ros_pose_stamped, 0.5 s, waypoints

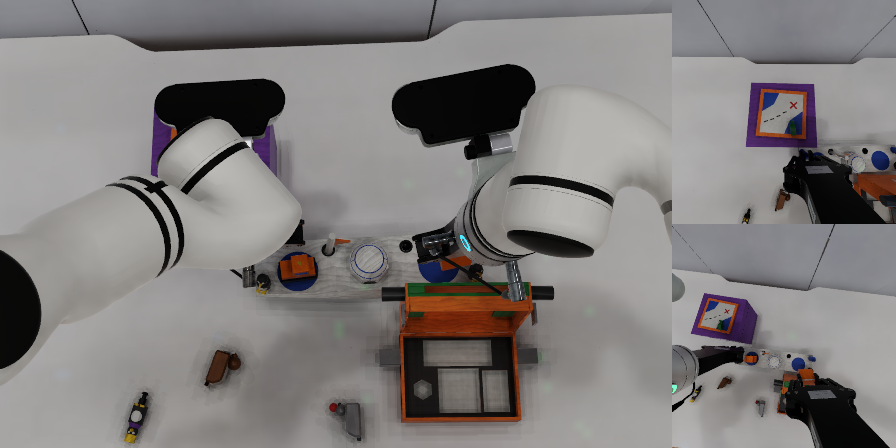R 386 -48 152, 17 3 -99, 14 -99 0, 28. L 428 133 78, 17 0 -98, -3 -100 0, 13. Camera 162 78 931, 31 -2 -95, -8 -100 0
right_pose: {position: {x: 0.3865, y: -0.0478, z: 0.1519}, orientation: {x: -0.994, y: -0.069, z: -0.086, w: 0.007}}
right_gripper: {position: 0.0276}
left_pose: {position: {x: 0.4283, y: 0.1326, z: 0.0784}, orientation: {x: -0.996, y: 0.014, z: -0.088, w: 0.001}}
left_gripper: {position: 0.0130}

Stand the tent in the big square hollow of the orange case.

right_pose: {position: {x: 0.3092, y: -0.0535, z: 0.1511}, orientation: {x: -0.994, y: -0.075, z: -0.085, w: 0.006}}
right_gripper: {position: 0.0000}
left_pose: {position: {x: 0.4283, y: 0.1328, z: 0.0784}, orientation: {x: -0.996, y: 0.016, z: -0.086, w: 0.003}}
left_gripper: {position: 0.0000}
